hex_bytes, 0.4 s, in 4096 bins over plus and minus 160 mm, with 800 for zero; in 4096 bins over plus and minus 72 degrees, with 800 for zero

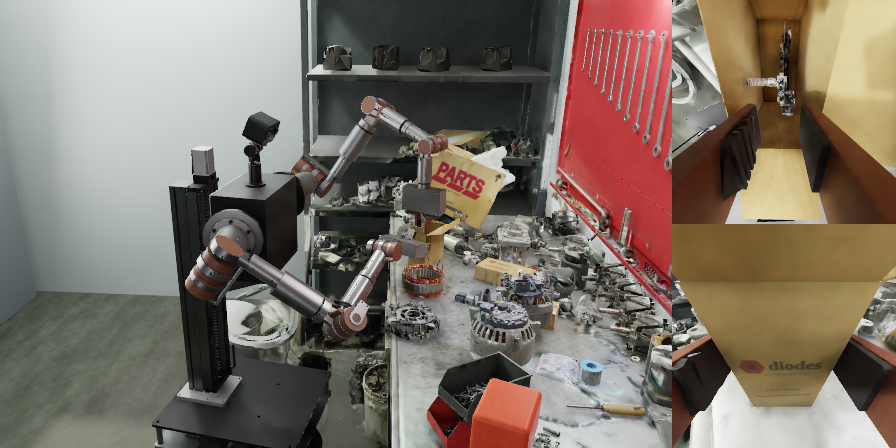R 281 761 1880, 60 26 76, 79 0 -62, 68. L 297 708 1896, 2 100 -1, 79 -2 -61, 27. Base. Camera 848, 0 34 94, 100 0 0

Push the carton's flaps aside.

80080080080080080023980A82A8A37FE7FE7FE9F9800800800
